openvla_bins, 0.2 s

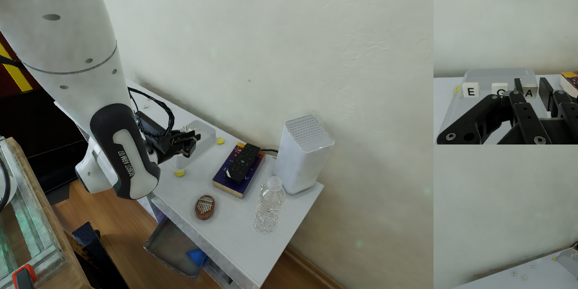R -74 -30 723, 69 -34 65, 72 47 -52, 26. Camera 577, -3 -71 -70

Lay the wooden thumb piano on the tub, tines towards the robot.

125 126 122 128 128 128 95
